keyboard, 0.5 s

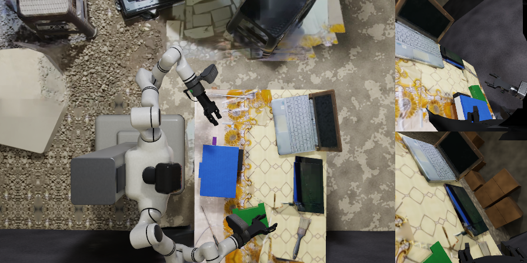R 295 1847 -439, 78 56 29, 63 -65 -42, 62. L 65 1775 7, 54 34 -77, -29 -78 -55, 46. Camera 1998, -1 100 -3, 100 1 0

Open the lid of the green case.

R> a5 f13 w16 k8 q4 L> a42 f2 s31 k7 e1 j3 x6
